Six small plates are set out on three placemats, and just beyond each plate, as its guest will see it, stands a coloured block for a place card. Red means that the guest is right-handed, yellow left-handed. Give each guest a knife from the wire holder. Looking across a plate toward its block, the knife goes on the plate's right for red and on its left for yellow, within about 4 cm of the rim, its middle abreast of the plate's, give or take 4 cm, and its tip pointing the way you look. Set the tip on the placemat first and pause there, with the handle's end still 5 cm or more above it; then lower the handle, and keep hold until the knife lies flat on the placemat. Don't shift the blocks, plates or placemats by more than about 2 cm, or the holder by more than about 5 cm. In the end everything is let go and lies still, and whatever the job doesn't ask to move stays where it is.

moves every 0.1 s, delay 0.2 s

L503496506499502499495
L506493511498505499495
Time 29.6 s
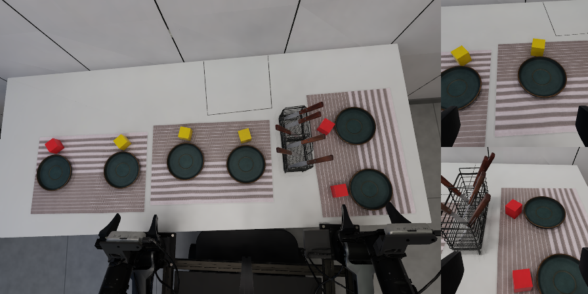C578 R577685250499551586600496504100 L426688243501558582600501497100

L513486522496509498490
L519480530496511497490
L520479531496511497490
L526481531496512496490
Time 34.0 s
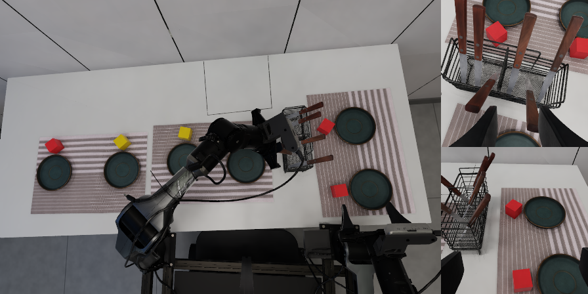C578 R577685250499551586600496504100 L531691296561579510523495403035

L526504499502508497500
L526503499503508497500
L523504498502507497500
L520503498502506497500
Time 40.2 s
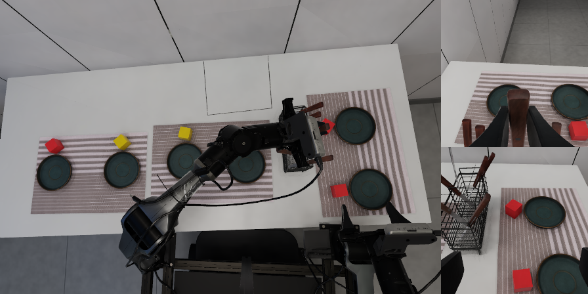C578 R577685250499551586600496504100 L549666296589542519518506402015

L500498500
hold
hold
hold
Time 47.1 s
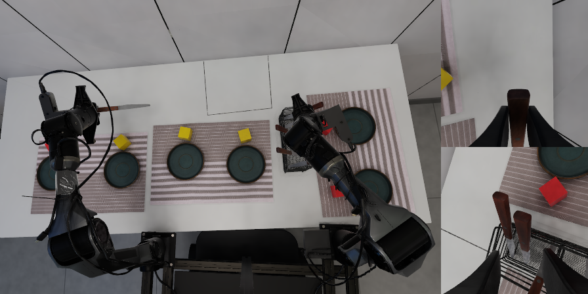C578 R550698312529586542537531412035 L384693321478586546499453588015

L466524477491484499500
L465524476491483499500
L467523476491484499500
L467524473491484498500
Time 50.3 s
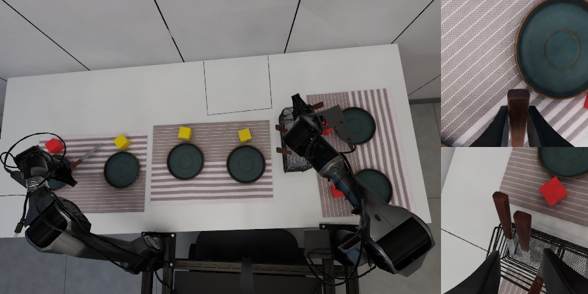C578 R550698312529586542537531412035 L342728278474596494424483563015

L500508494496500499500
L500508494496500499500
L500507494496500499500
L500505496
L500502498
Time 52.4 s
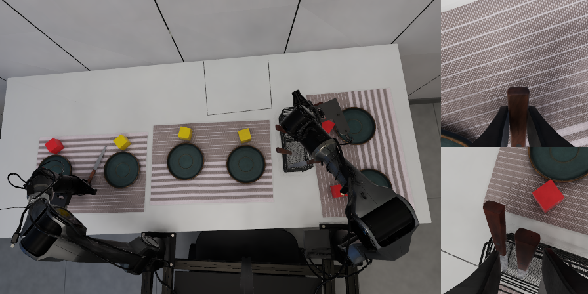C578 R553706316533588533535521409032 L357743265499600501403499525015

R502501499499500500490 L516509501511484497500
R501501499499500500490 L509507503509488500500
R500501499500500500490 L503506503507492501500
R500501500500500500491 L500504503504495502500
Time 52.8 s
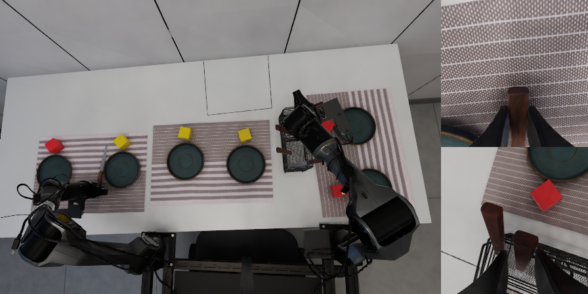C578 R553706316533589531535520408018 L364748264504599510400503507015

R500501500500500500492 L499503503503497501500
R500497499501499500495 L499502502502497501500
R501494498502498499495 L499502502502497501500
R501485495504495498505 L499502502502497501500
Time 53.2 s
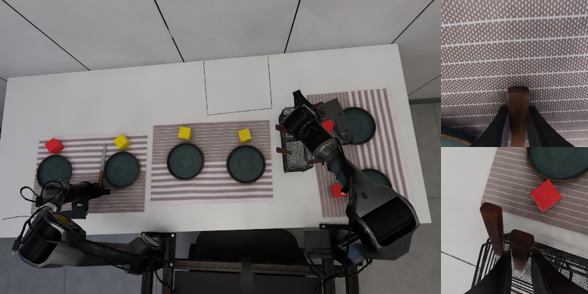C578 R553706316533589531534519408015 L364748264503599513400502505015

R501476493507492496500 L499502502502497501500
R502466491510489494500 L499502502501498501500
R501460490512486494500 L499502502
R501456489513485493500 L499502501
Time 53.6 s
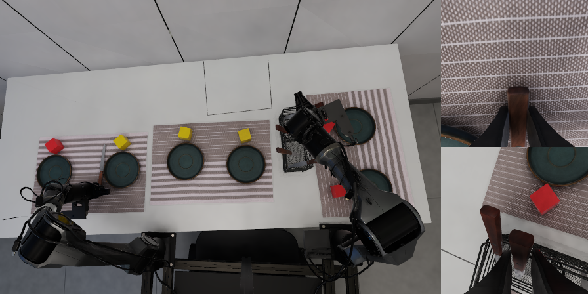C578 R554701313534587537540522411016 L364748264503599513400502504015

R501454489514484493500 L499501501
R501466493511487494500 L499501501
R501467493510487494500 L499501501
R500468493510487494500 L499501500
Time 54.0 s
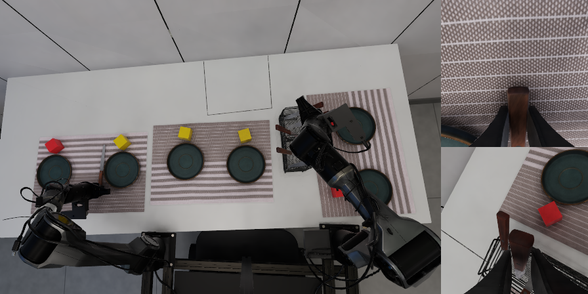C578 R555688309533579552553530421016 L364748264502599514400502504015

R499468493510487495500 L499501500
R500471494510489496500 L499501501
R500475495509490496500 L499501501
R499479496508491497500 L499501500
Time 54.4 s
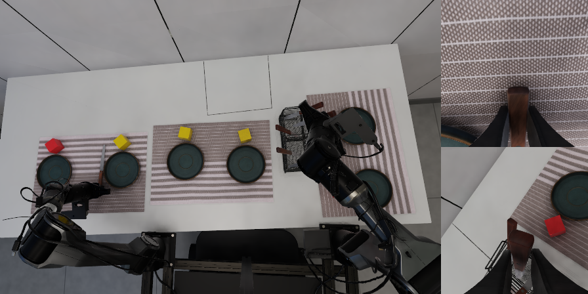C578 R556680307530573561563533430016 L364748264502599514400502504015

R498482497507492497500 L499501500
R498484497506493498500 L499501500
R498486498505494498500 L499501501
R498487498505494498500
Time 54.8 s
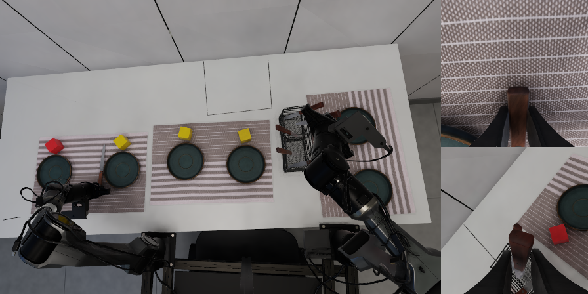C578 R557675305528569567568535436016 L364748264502599514400502504015

R498487498505494498500
R498487498505494498500
R498489499505494498500 L499501500
R497492500504495499500 L499501500
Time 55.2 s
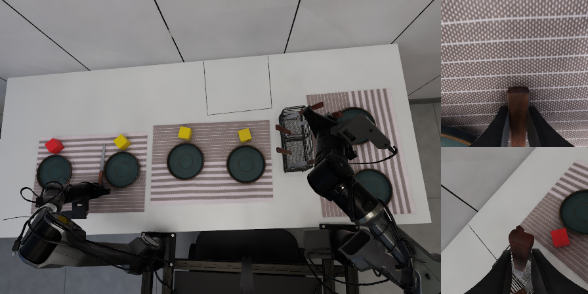C578 R557672304527567569571536439016 L364748264502599514400502504015

R497494501503496499500 L499501501
R497494501503497499500 L499501501
R497494501503497500500
R497495501503497500500 L498501500
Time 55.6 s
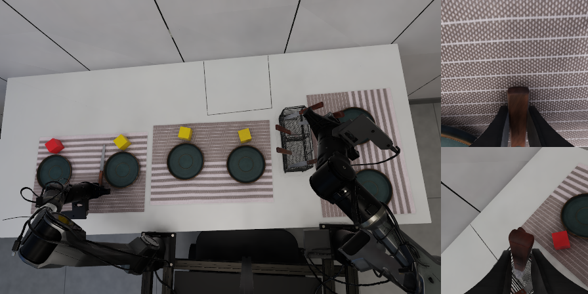C578 R557671304526566571572536440016 L364748264502599514400502504015

R498496501503498500500 L498501500
R498498500 L499501501
R499499500
hold
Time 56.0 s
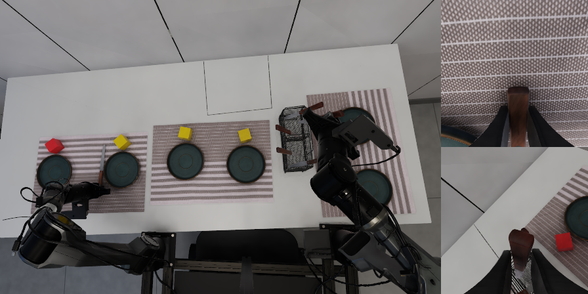C578 R556670304525564573574537443016 L364748264502599514400502504015

L498501500
L499501500
L499501501
hold
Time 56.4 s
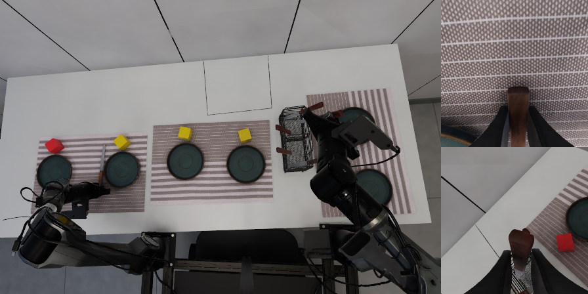C578 R556670304524564573573537443016 L364748264502599514400502504015

R508499500499502501500 L499501501501499501514
R516498500497504502500 L499501500501499501506
R529500499495506504500 L499501500
R537502498493508506500
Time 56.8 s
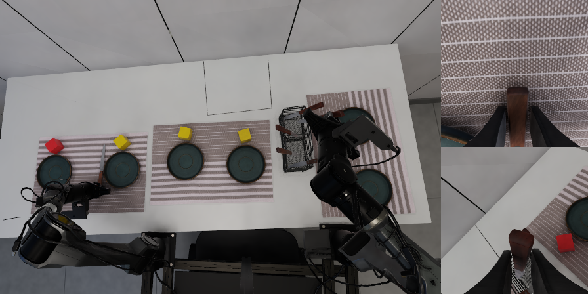C578 R558670304525564572572537442016 L364749264501599515400501503024

R536501498493508507500 L502501499
R534506497492507507500 L502498499
R534512496491506508500 L502495498499501499500
R534516495490506508500 L503492498
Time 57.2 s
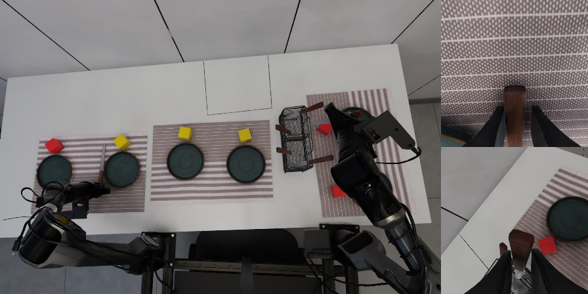C578 R571672304529572564563535431016 L363749265501599515400500503022

R531522493489505508500 L502485498
R528527491488504508500 L502478498
R527531490487503508500 L500473499
R517524493490502506500 L498478500
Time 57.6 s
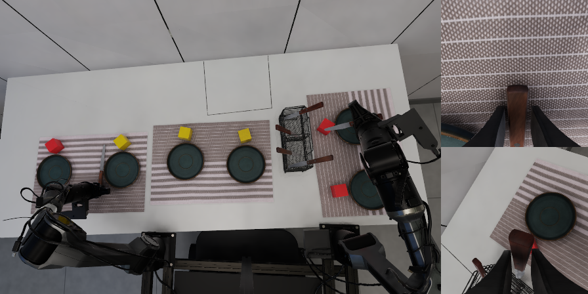C578 R583677302527581552555532423016 L364747264502599514400501504022

R515527493490501507500 L501478503500502499500
R517531491490502508500 L505476506500503498500
R521537489488503510500 L509473507500504498500
R514528492491502508500 L506477506
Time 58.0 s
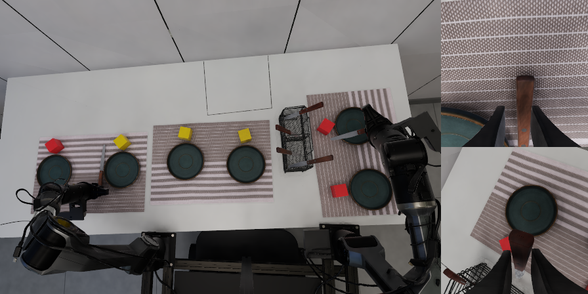C578 R590685298523587543550527418016 L366742264505599513400504505022

R514528493492502509500 L516482510501505497506
R517531492493502511500 L525486514501507494506
R521536490492503513500 L534487518501510492500
R513527493494502510500 L525488514501507494500
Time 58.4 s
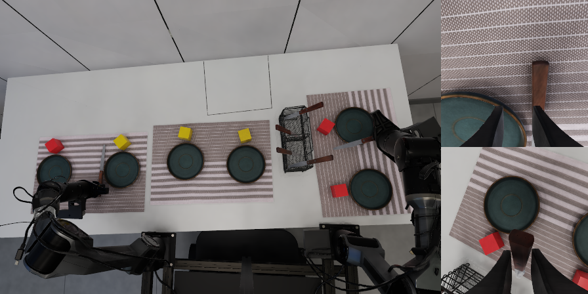C578 R597694294517593533544523413016 L372738266510599512401509510027

R514526494496503510500 L527488514502508494507
R518527494497505511500 L531488516503509493507
R522532492497506513500 L538488518503511491500
R516526494498504511500 L532490514502509493500
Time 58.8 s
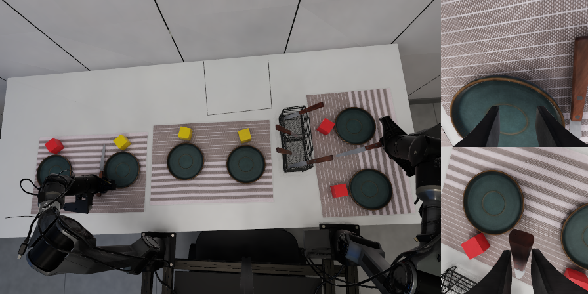C578 R604702291509596527538521410016 L381737270519597512403517518033

R515526494499505511500 L533489513502509493500
R517527493499506511500 L537489513503510492500
R520531491499508512500 L543488514503512491500
R515525493500506510500 L535489511503509492500
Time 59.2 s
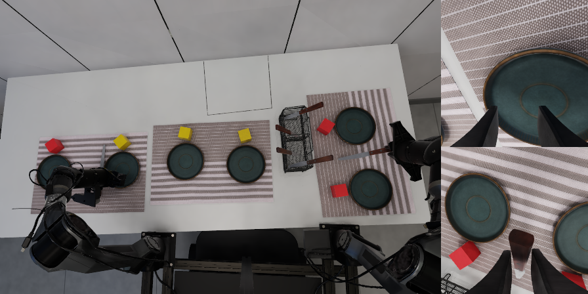C578 R610711288500597524530523407016 L392736275528595512407524529033

R511523494501505508500 L535489510503509492500
R508523495501504507500 L538488510504510492500
R508525495501505507500 L543487512504512491500
R506521497500504506500 L535488509503510493500
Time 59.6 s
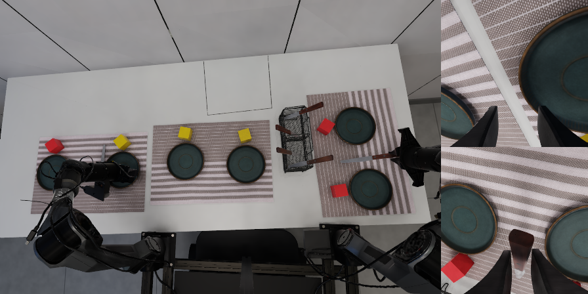C578 R615718285493597523522524405016 L404734279537592511413531539033

R503517499500503505500 L535487509504510492500
R501516501501501503500 L538486510505510492500
R500516501501501503500 L544486511505512491500
R499514501501501503500 L535487508504509493500
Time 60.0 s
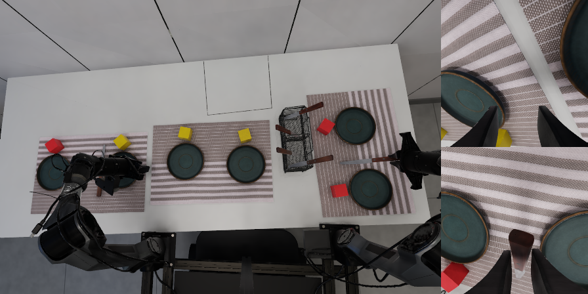C578 R617723284491597523519525405016 L415733283546588510421535550033

R499512501500502503500 L535487507505509492500
R499512501 L538486508505510492500
R499514501 L544485509506512491500
R498513500 L536487507505509492500
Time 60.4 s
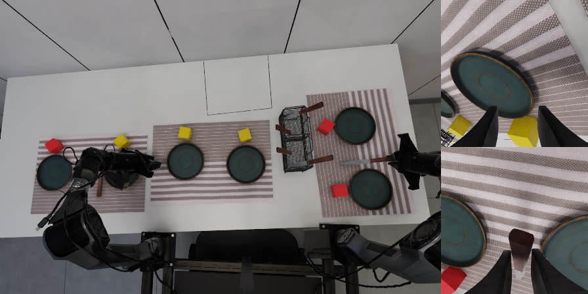C578 R617726284490597524518525405016 L427730287553584510429538560033

R498512500 L536486507505509492500
R498510500 L539486508506510491500
R498510500 L544485509507511490500
R497509499 L535486508506509492500
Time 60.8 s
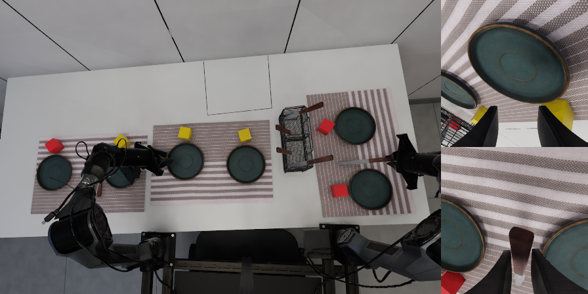C578 R617728285491597524517525405016 L439728289560580508439539569033

R497508499 L535484510507509492500
R497507499 L538483511508509492500
R498506499 L543482511509511490500
R498506499 L534484509507509492500
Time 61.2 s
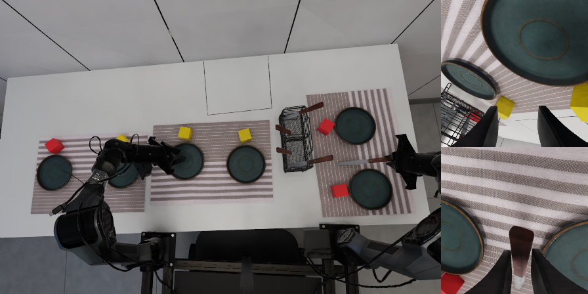C578 R617729285491597524517525405016 L450726291567574507448539576033

R498504499 L535483510508508492500
R499502500 L538481510508508491500
L544480511510510490500
L535482510508508491500
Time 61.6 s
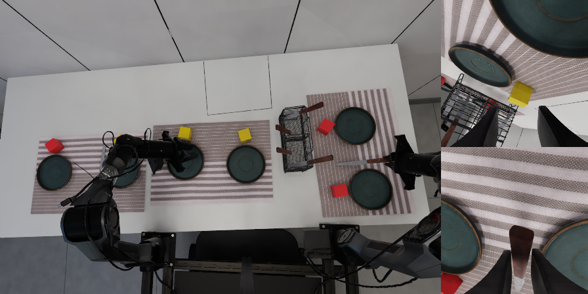C578 R617731284489597523517525405016 L462723294573569506459536583033

L535481509509507491500
L538480509509508491500
L544478510510509490500
L535481509509507491500
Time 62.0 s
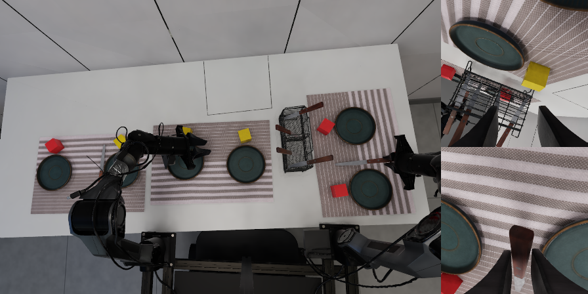C578 R616731284488597523517525405016 L473720296578562505468532589033

L535480509509507491500
L538479509510507490500
L544477510511508489500
L535479508509506491500
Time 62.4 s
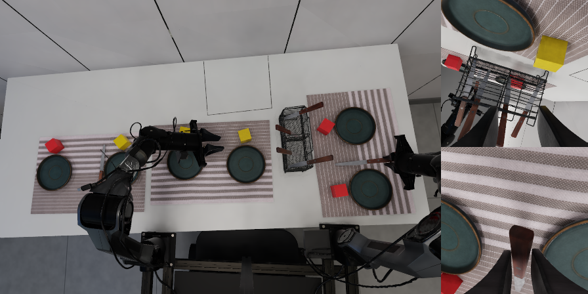C578 R616731284488597523517525405016 L485717299583555504477526594033

L535479508510506491500
L538478508511506490500
L544476509512506488500
L535478508510505490500
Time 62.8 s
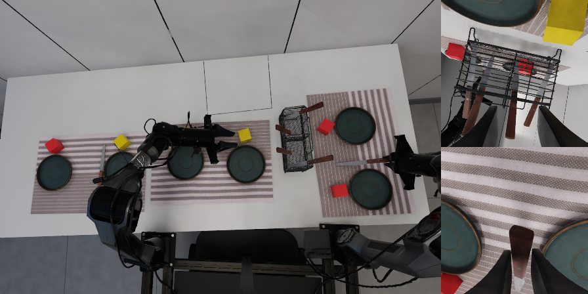C578 R616731284488597523517525405016 L497714301588548503486519597033

L532479507509504491500
L530480507509504491500
L530480506509504491500
L526480505508504492500
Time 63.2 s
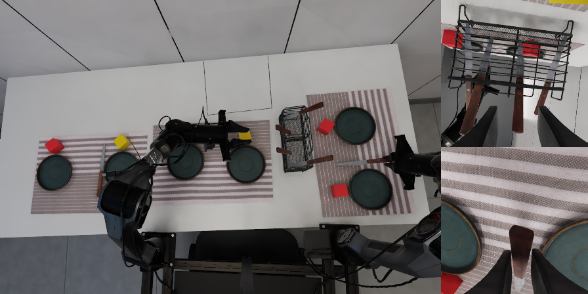C578 R616731284488597523517525405016 L507711303591540503491512599033

L522481505507503493500
L517482504506502494500
L515483503506502495500
L513484503505502495500
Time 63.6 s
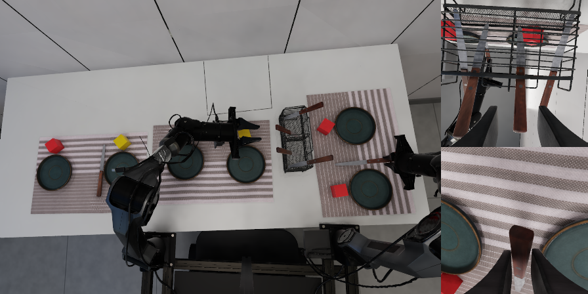C578 R616731284488597523517525405016 L514709304593535503494507600033

L513484503505502495500
L513484503505502495500
L513483502505502495500
L511483502505502495500
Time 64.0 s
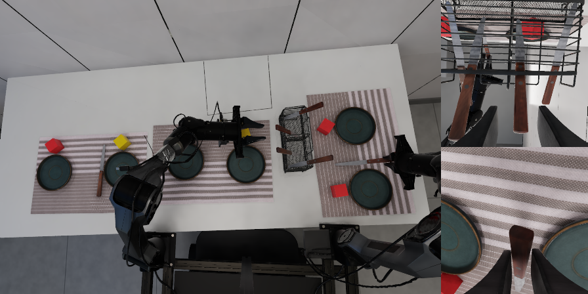C578 R616731284488597523517525405016 L517708305594533503495505600033

L508485502504502496500
L506486502503501496500
L505486502503501497500
L505486501503501497500
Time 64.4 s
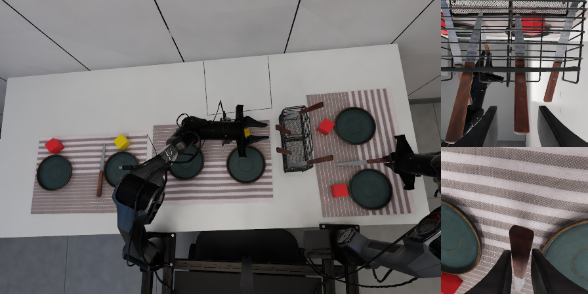C578 R616731284488597523517525405016 L519708305595532503496503600033

L504486501503501497500
L503488501502501497500
L502490500
L501492499
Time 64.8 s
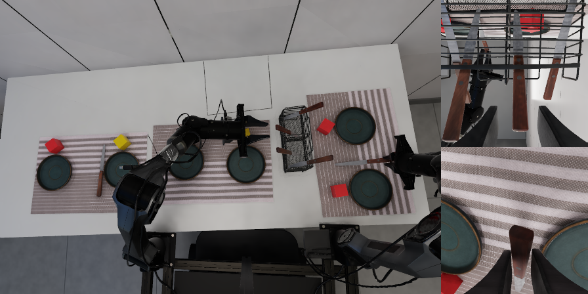C578 R616731284488597523517525405016 L520707306595531503496502600033

L501495499
L500496499
L500497499
L500498499
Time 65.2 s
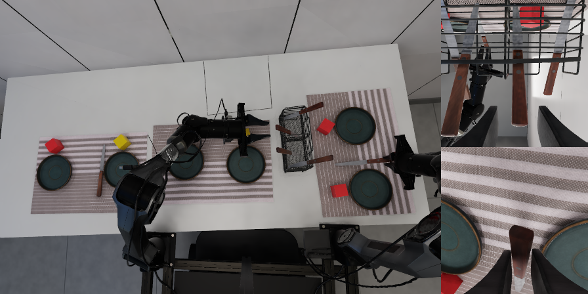C578 R616731284488597523517525405016 L520705306596529503497501600033

hold
hold
hold
hold
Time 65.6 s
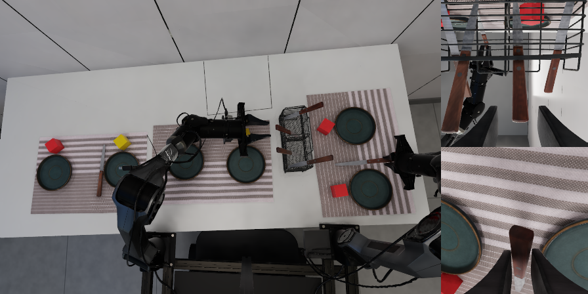C578 R617731284488597523516525405016 L520704305596529503497501600033

R501503500500500501500 L504502500
R502506500500500503500 L508503500
R506512500500499508500 L515506502
R508518500501499511500 L521511504
R508522501501498515500 L521515506499499502500
R507524501500498517500 L519517506
R506524501500498517500 L513514506
